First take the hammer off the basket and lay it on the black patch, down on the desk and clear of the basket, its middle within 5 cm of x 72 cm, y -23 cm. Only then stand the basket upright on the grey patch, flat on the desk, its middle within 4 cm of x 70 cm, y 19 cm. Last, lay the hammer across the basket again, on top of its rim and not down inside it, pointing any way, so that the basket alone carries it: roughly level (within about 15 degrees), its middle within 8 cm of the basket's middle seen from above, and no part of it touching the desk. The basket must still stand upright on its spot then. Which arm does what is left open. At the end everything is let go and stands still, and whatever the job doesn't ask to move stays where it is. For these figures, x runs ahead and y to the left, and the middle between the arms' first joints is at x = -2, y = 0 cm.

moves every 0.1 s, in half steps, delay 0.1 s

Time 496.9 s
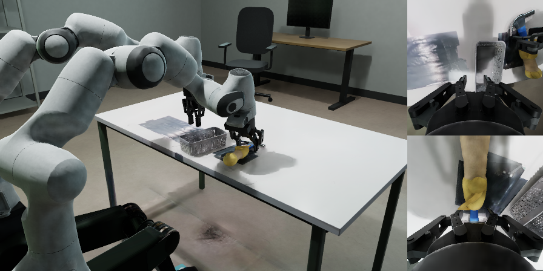C522 R540647567514596525413500549059e450546477 L488629586505599489557488419045e376543545

R488426480 L521560498
R480410466 L520548500
R474416458 L520534502
R464422440 L517522505
R458430426493500502500 L517516505
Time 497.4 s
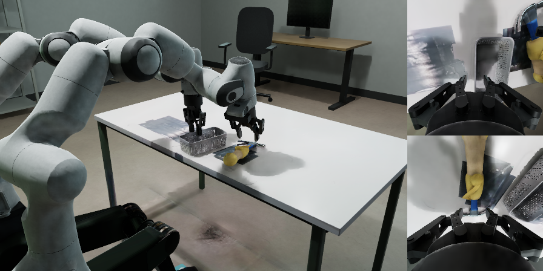C522 R540634567515595528413499549059e447540473 L488637585505599489557488419045e378546545

R458442423493500502500 L517512505
R455448420492500500500 L517512505
R455454423492500500500 L517512505
R458460429492500500500 L517512505
R464466437490500499500 L514512503
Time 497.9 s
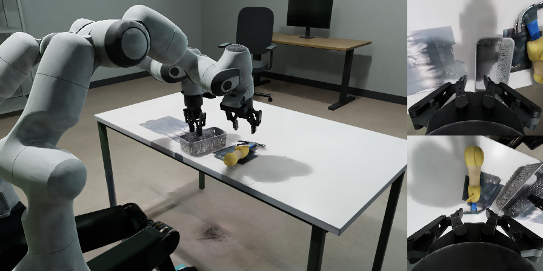C522 R534622558514595529413497550059e442529465 L489638585506599490557488419045e378546545

R468472444490500499500 L510510501
R472478451490500499500 L507506501
R477484455490500499500 L504500501
R481486459490500499500 L503496503
R482486461491500497500 L503494503
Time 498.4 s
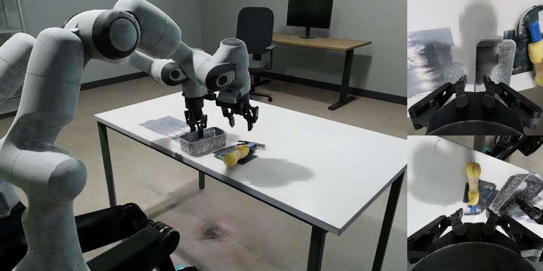C522 R531618553513595529413497549059e438524461 L490639585507599490557488419045e379547545

R484486462491500497500 L503494500
R482486464491500497500
R485488466491500497500
R487492471491500497500
R490496473491500497500
